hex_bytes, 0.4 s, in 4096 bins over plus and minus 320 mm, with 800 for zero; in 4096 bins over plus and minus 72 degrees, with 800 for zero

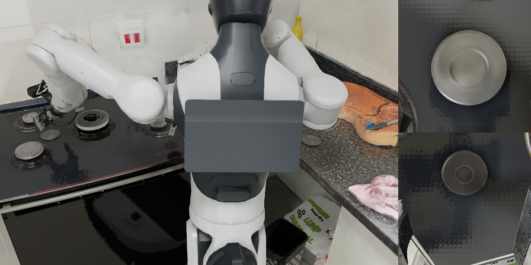R -106 809 1258, -30 95 -1, -5 0 100, 74. L -590 810 1317, -58 70 41, 61 3 80, 87. Camera 856, 0 55 84, 100 0 0

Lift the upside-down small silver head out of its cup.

8758CF8227D085387E60A800800800800800800449
